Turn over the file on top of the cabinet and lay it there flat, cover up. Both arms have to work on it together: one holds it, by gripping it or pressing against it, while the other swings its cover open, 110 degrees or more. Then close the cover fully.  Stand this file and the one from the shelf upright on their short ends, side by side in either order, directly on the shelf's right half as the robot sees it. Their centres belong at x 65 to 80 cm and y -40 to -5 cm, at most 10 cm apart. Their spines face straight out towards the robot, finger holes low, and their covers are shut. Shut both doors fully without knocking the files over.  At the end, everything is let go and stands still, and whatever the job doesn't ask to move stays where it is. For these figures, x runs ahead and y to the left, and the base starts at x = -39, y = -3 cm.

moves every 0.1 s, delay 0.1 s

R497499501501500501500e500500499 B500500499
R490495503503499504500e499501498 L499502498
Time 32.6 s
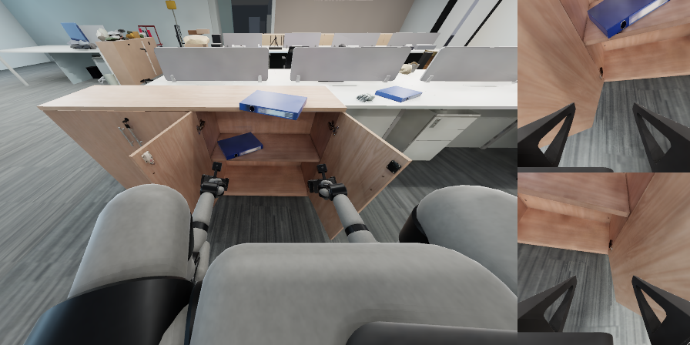C546 R586659383511566574598481503089e576604266 L441656386484564575597525500089e455603268

R479489505506499508500e498503495 L499502498
R466479508511498513500e497504492
R456473507513498517500e496505489
R453467505514498521500e495506488
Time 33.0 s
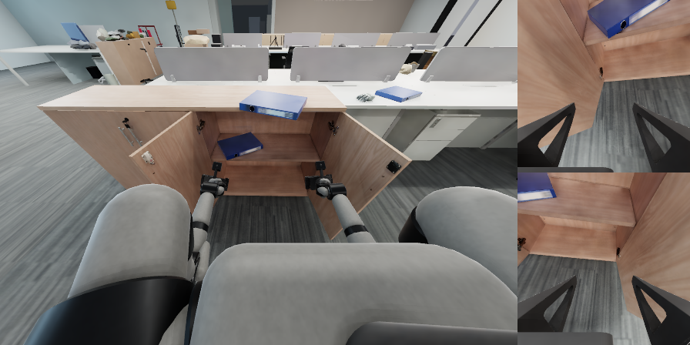C546 R574651386499557582600497504089e576605263 L441656386484564575597525500089e455603268

R451458504516499524500e495506486
R452450501517500527500e494506485
R453444496516500530500e493507484
R461440492516501532500e493506483
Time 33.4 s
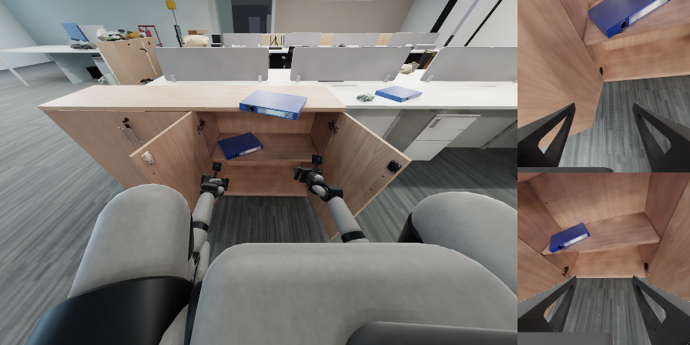C546 R555630388480532593594533509089e574608258 L441656386484564575597525500089e455603268

R467437488515503534500e493506482
R475438484513504535500e492506482
R484440481511504536500e492505481
R493444479509504536500e492505482
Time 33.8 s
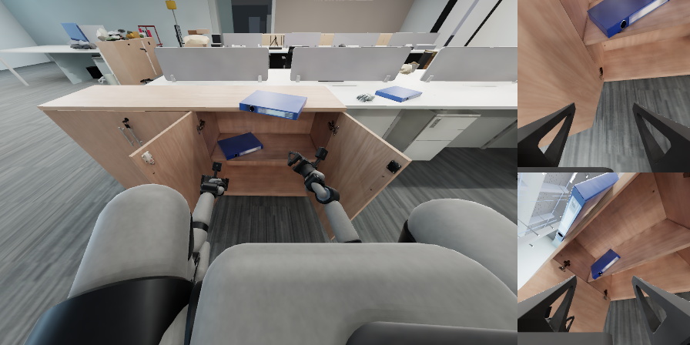C546 R544603382475501597568571517089e571610252 L441656385484564575597525500089e455603268

R499451478506504535500e493504482
R503459478504504534500e493503483
R506466479503503531500e493503484
R508474481501502528500e494502485
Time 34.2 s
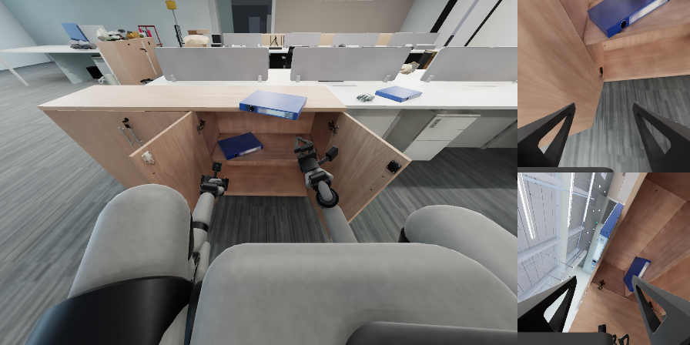C546 R544584374483482597529593522089e569611246 L441656385484564575597525500089e455603268

R509481484500502524500e495502488
R507486487499502520500e495501490
R506492490498501515500e496501492
R504496494499500509500e497501495
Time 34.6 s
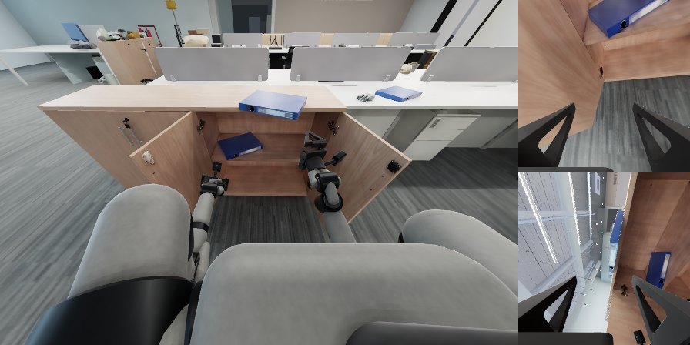C546 R546577369490479597502598522089e567611242 L441656385484564575597525500089e455603268

R502499497499501504500e499500497
R501502499
hold
hold
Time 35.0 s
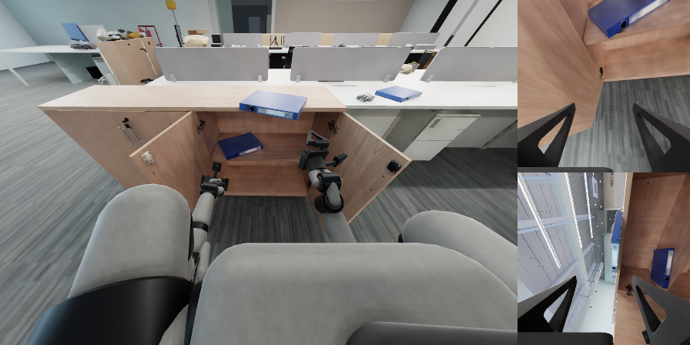C546 R547577368491479597499598521089e567612241 L441656385484564575597525500089e455603268

hold
B505502500
B509504499
B513506499
B516507499
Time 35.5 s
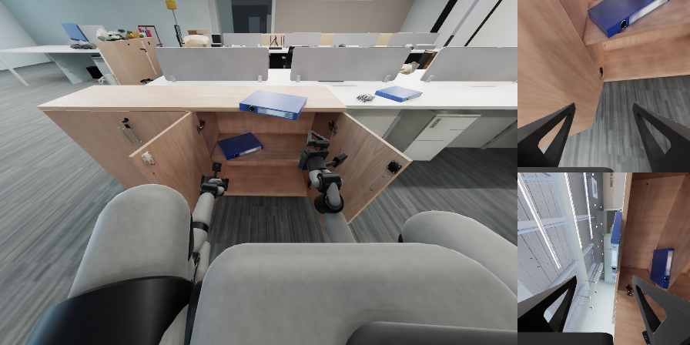C546 R547577369492479597498598521089e566612242 L441656386484564575597525500089e454603269

B517508499
B518508499
B518508499
B518508499
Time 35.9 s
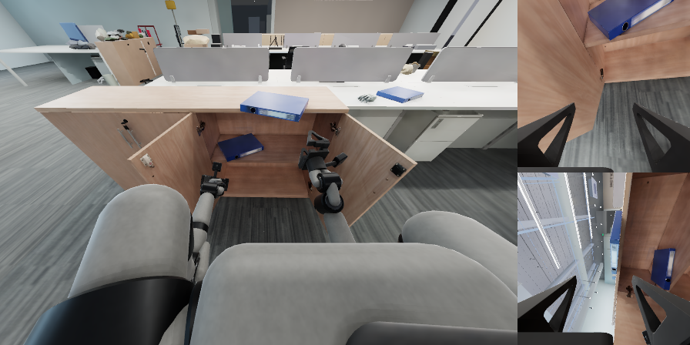C546 R545579369491479597498598521089e566613243 L439658386483564575597525500089e454605269

B517508499
B517508499
B517508499
B517508499
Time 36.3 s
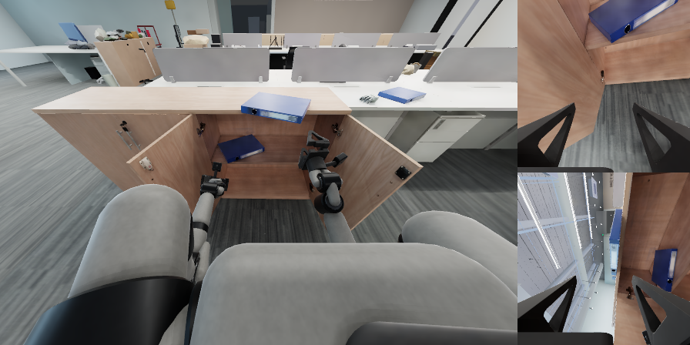C546 R545576376491479597498598521089e565611249 L438655393484564575597525500089e453603275

B517508499
B517508499
B517508499
B518508499
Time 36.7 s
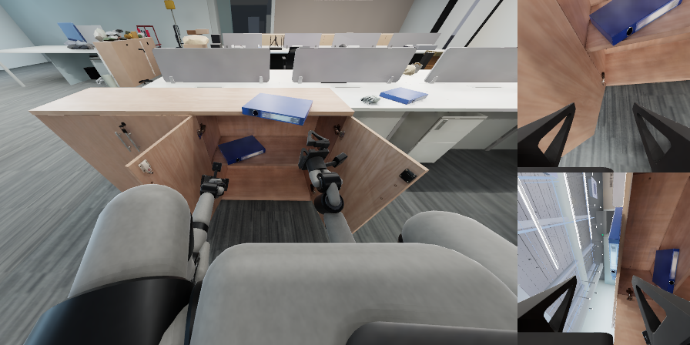C546 R545579370491479597498598521089e566613244 L439658387483564575597525500089e454605270

B518508499
B518508499
B517508499
B517508499
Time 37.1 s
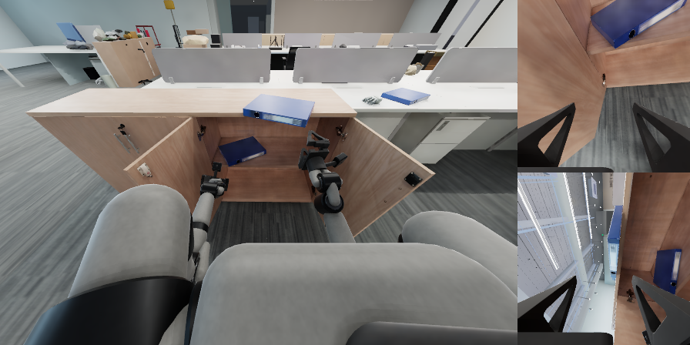C546 R544577370490479597498598521089e566611243 L438655386483564574597525501089e454603268

B517508499
B517508499
B517508499
B517508498
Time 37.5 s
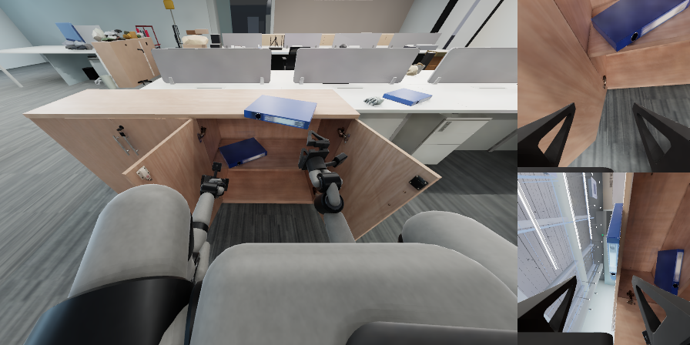C546 R547579369492479597498598521089e566613242 L441657386484564575597525500089e455605269

B517508499
B518508499
B518509499
B518509499
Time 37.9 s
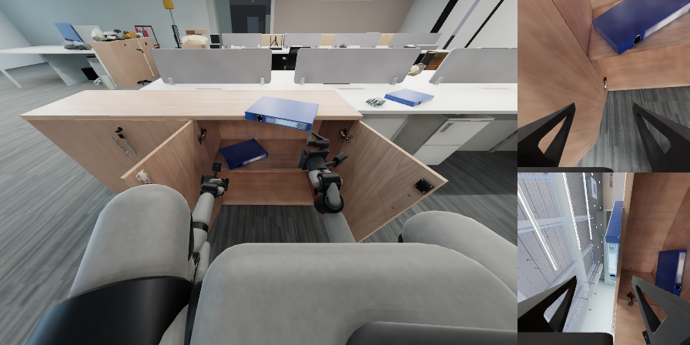C546 R545577371490479597498598521089e567611244 L439656386482564574597525501089e455603269

B517509499
B517508499
B517508499
B517508499
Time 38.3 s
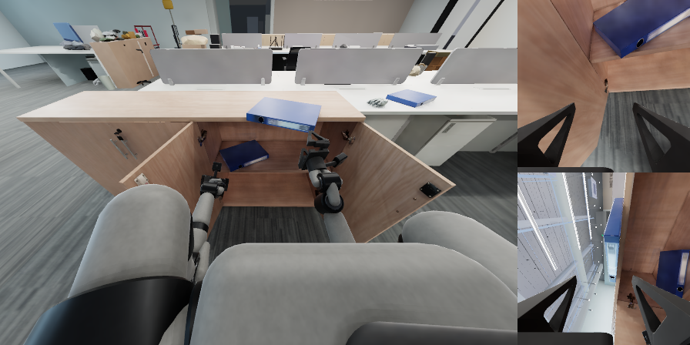C546 R544577370492479597498598521089e563611243 L438656387484564575597525499089e452603270

B517508499
B517508499
B517508499
B518508499
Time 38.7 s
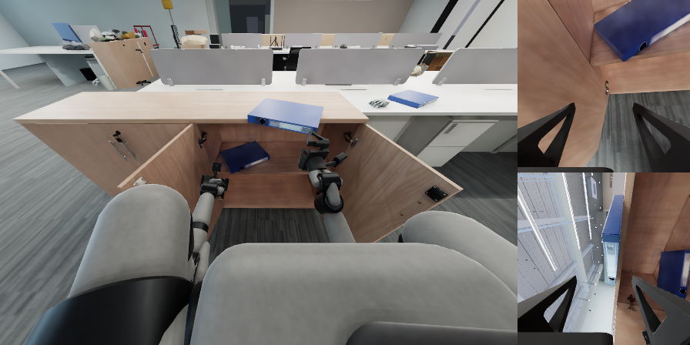C546 R546578368491479597498598521089e567612242 L440657385483564575597525500089e455604267

B518508499
B518508499
B517508499
B517508499
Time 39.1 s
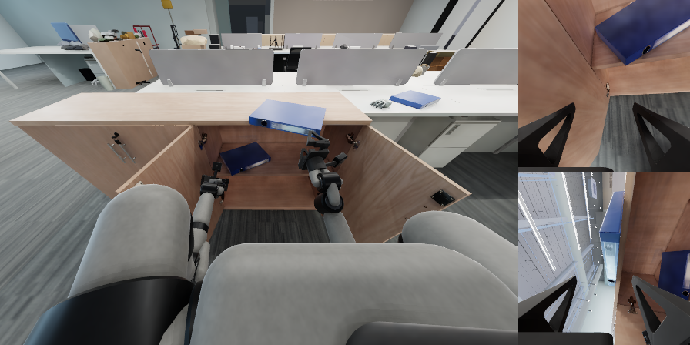C545 R545578371491479597498598521089e566612245 L439657388483564575597525501089e454604270

B517508499
B517508499
B517508499
B517508499
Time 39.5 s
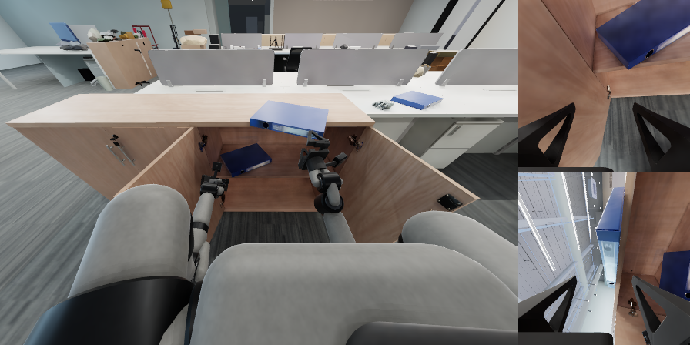C546 R546574368492479597498598521089e565608241 L440653386484564575597525499089e454600268

B513506499
B509504499
B504503499
hold
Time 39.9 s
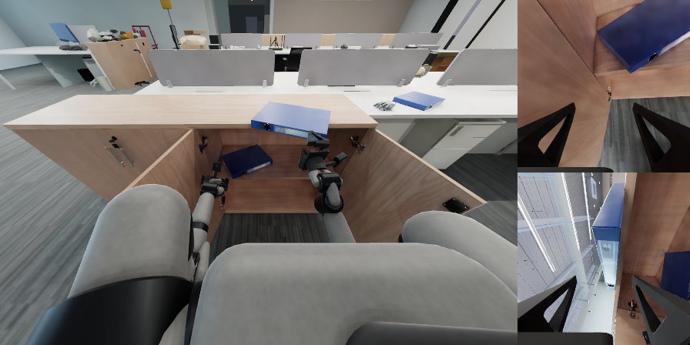C546 R545577367491479597498598521089e565611241 L439656384483564575597525500089e453603267

hold
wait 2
R501500507497500499495
R502500514494500499495
R503497524491500499487
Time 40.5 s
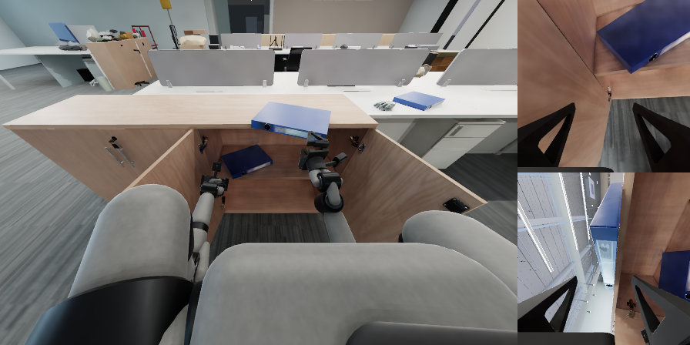C546 R545577369491483598499599517085e571609245 L439656384483564575597525500089e453603267

R504500530488500499490
R500499531490498496487e591443560
R504499528493499493493e559450548
R507496522497501496500
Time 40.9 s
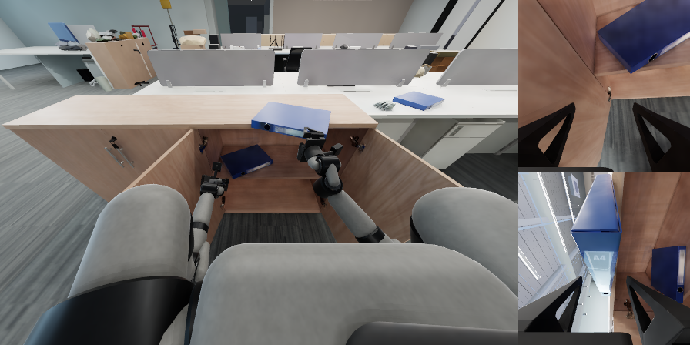C546 R546578380491498600500600502067e589598261 L439656384483564575597525500089e453603267

R500497516
R499502514e507485516
R498502511e510482515
R502497507500500499460
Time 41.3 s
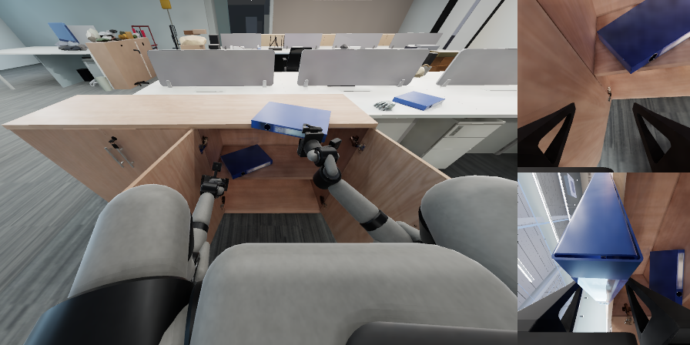C546 R544578385490500599499600500067e593592268 L439656384483564575597525500089e453603267

R504498504500501499460
R502501502500501499460
R503501501500501499464
R503502501500500499464
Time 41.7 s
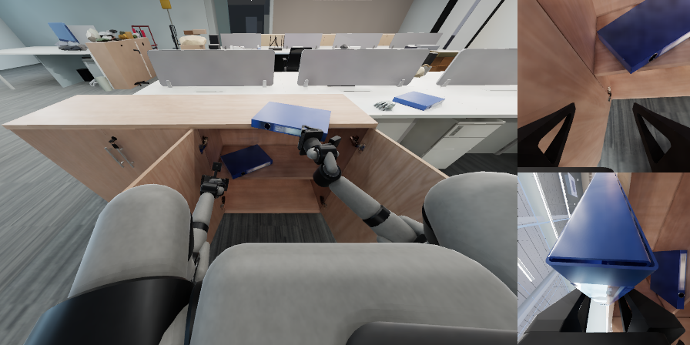C546 R545577386490499600499600501037e595589270 L439656384483564575597525500089e453603267

R503502501500500499464
R502498501
R502492501
R501489501
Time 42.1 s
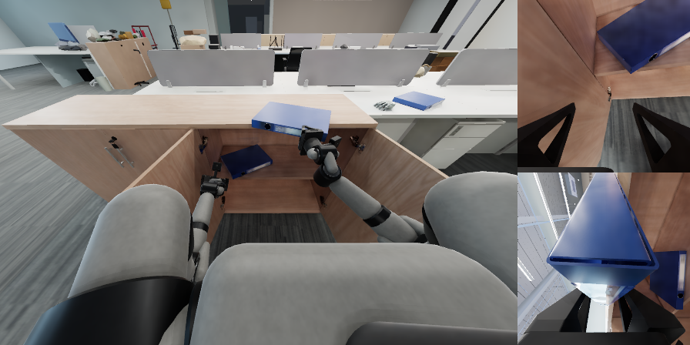C546 R545577386490500600500600500037e596588270 L439656384483564575597525500089e453603267

R501487500e513480509
R501490500e512481508
R501491500
R499494500
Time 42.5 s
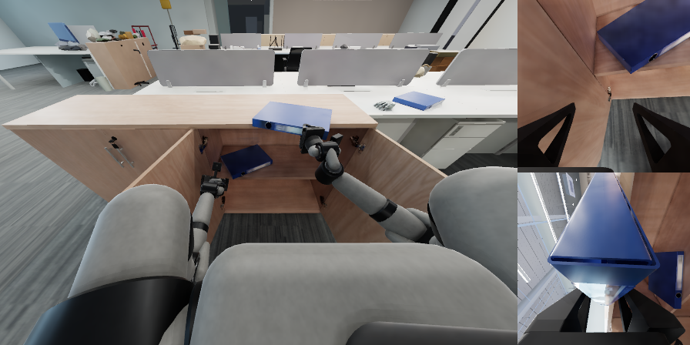C546 R546576386491502600501600498037e599584272 L439656384483564575597525500089e453603267

R498495500
R498495500
R498495500
R499495500
R499495500
R499495500
R499496500
R500497500
R500498500
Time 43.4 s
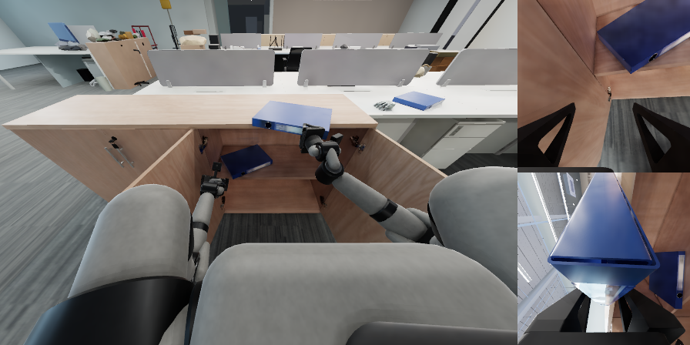C546 R546575386490501600501600499037e599583272 L439656384483564575597525500089e453603266

R500498500
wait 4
R501492500501498497490 L501489500502503502500
R502485501503497493490 L502478499504506504500
R505474501504494487490 L504463497507510507500
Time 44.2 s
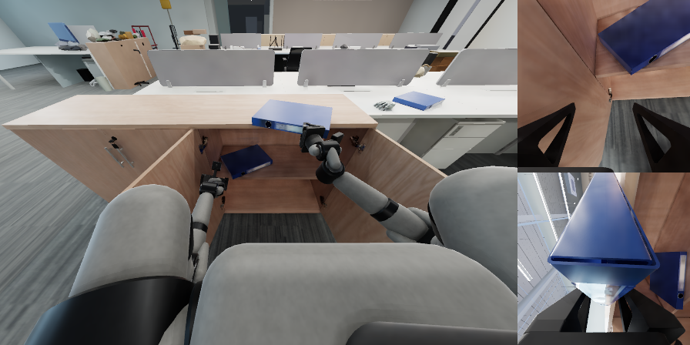C546 R546571386489499599504600502037e601579273 L438651385484561577596527498089e450603264

R505470501504492484490e529453505 L506458494508513509500
R507467501505492482490e530445504 L505454492508514510500
R508465502507492481490 L504453493509514510500
R507468501507492482490 L504452494509514510500
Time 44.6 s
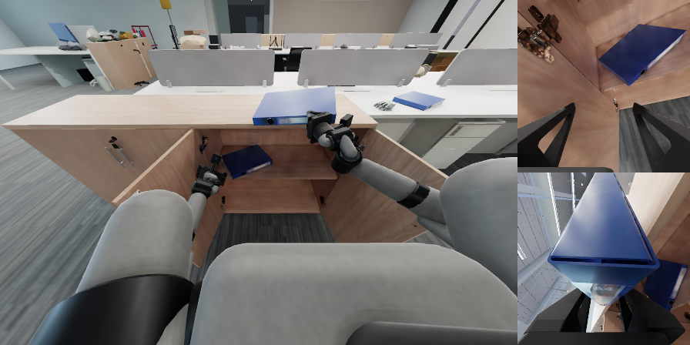C546 R548559386476495597527596511037e610564274 L442632383493550586591540485089e441601257

R506469501507492483490 L503451494509513511500
R507470501507492483490e513458496 L503449495510513511500
R508471502508493483490e511458495 L505450495510514510500
R510474504508494483490 L504455495509514510500
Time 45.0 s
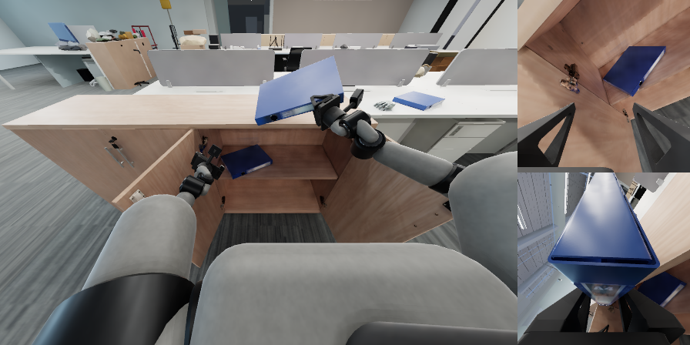C546 R547545386462491592545585527037e615551272 L443611381503537593580554476089e431596251

R511477505508495483490 L506457497509514511500
R511478504510496482490 L508461499508515511500
R510476504511496483490 L508463499508515511500
R510479504511496484490 L507467501508514512500
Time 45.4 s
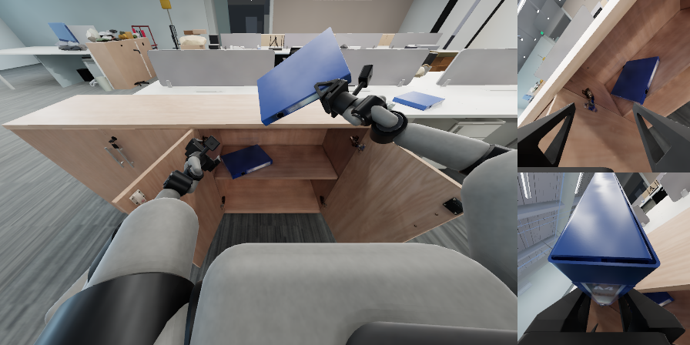C546 R549536386451489587560568542037e617541271 L445594381516526595566569470089e424589249

R510480505511497484490 L508471502507513512500
R509483505511497484490 L507475505507513513500
R509484505511498484490 L506474507508513513500
R509487505512499484490 L505478508507513513500
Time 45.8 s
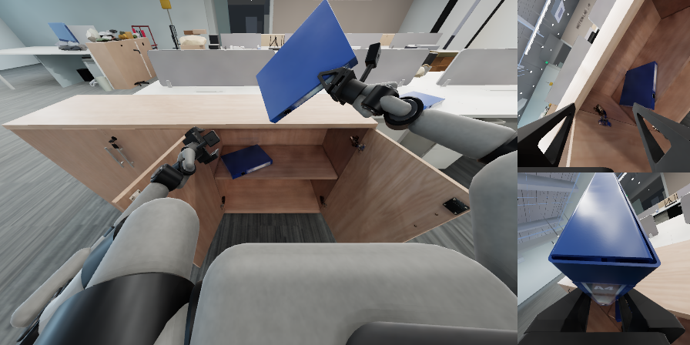C546 R550529387443488581570545556037e617536270 L449584382530520593547581467089e419583250

R508489506512499484490 L506479508507513514500
R507492506512499485490 L506479509507513514500
R507493506512500485490 L507480509507513514500
R504495506513500486490 L507481509507513514500
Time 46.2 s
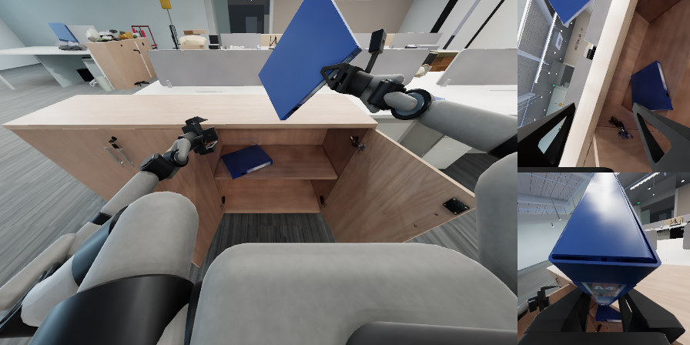C546 R551526388437488577575517564037e617535271 L452575385543518588526592469089e415576255

R504496507513501486490 L507480509507512513500
R504498507513502486490 L507479508507512513500
R503498507514502486490 L507479508507513514500
R502500507514502487490 L506480508507513513500
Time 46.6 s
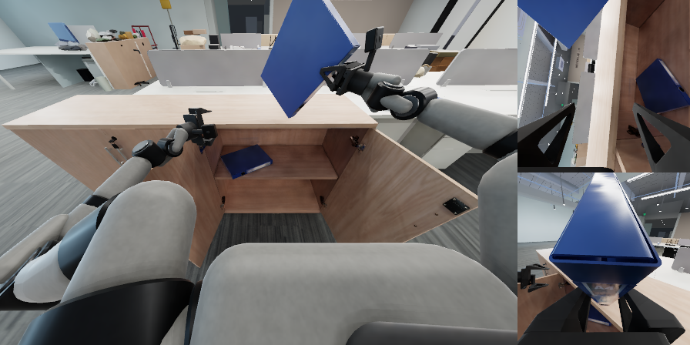C546 R551525389434488575576488564037e616536272 L455569388555519581503597475089e414569262

R501503507513503487490 L506479509507512512500
R500507506512503487490 L506482507506509509500
R500509507512504486490 L506487505504506506500
R501511508513505486490 L504494502502503503500
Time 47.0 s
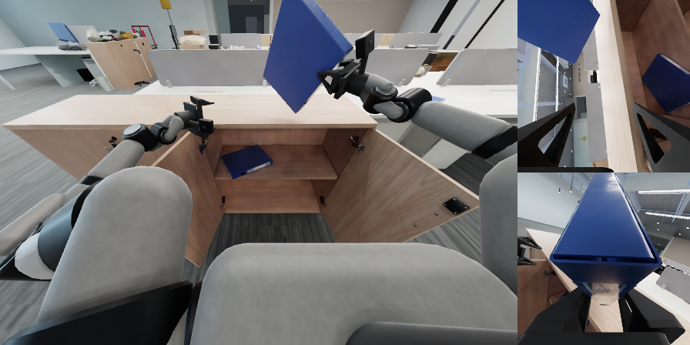C546 R550528391433489574571461559037e615538275 L456562390562520576488598484089e414564269

R500513508513505487490 L503500500
R499516507512505487490 L502502500
R499519507511506487490 L502502500
R499522508511506487490 L502502500
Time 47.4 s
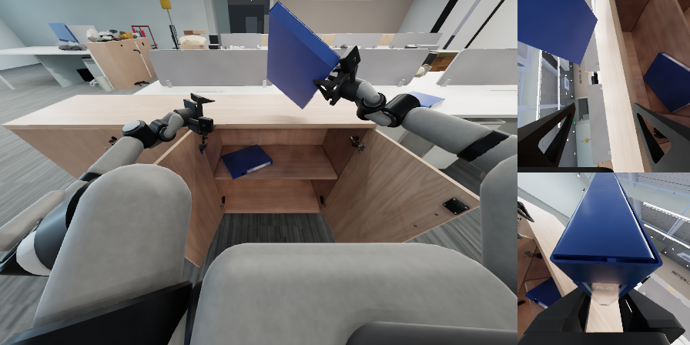C546 R548534393435491576562436546037e613541277 L456561391562521576487598484089e415564270

R498523508511506487490 L502501499
R497526507511506486490 L501501500
R496527507510506486490
R497529508510507486490
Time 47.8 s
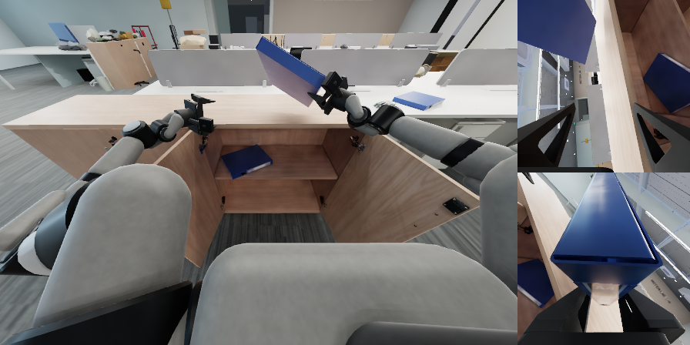C546 R546543395438494578547418531037e612545279 L457562391563521575486598484089e415564270

R497530508510507486490
R496533508509507486490
R496533508509507485490e492525505
R495533507509507485490e492527504
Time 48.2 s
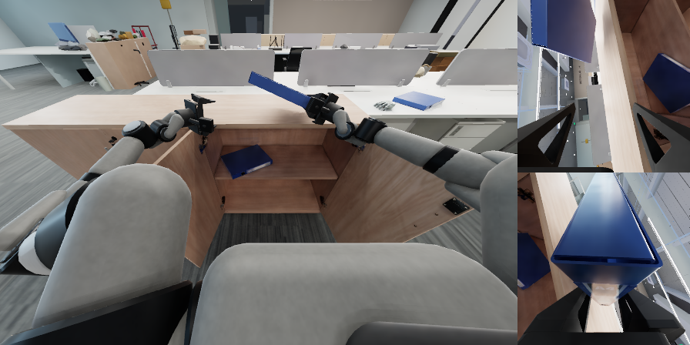C546 R544555398444497583528405515037e609550281 L457562391563521575486598484089e415564270

R495531506507506488490
R494522502505503493490
R497516503505503494490
R500513505505504494490e494517501
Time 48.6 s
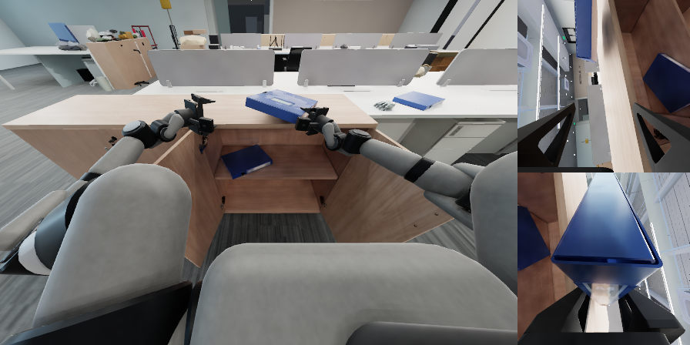C546 R541565399447499585513401507037e606557282 L457562391563521575486598484089e415564270

R499515504504504494490e494519500
R499514502503503496490
R496511500502501497490
R498505501
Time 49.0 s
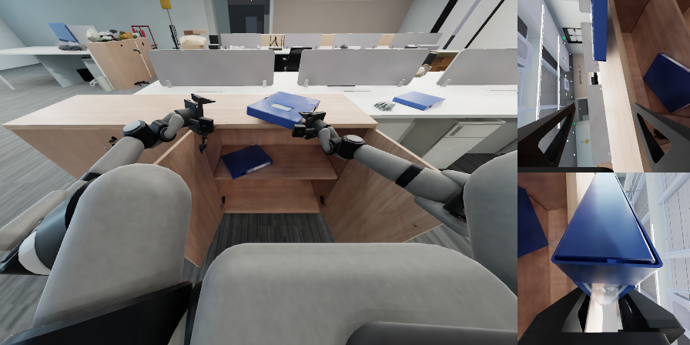C546 R541570400450501587505400503037e605562282 L457562391563521575486598484089e415564270

R500505502502502499490e496513499
R500507502503502498490e495515498
R500510502502502498490
R496511500502501498490
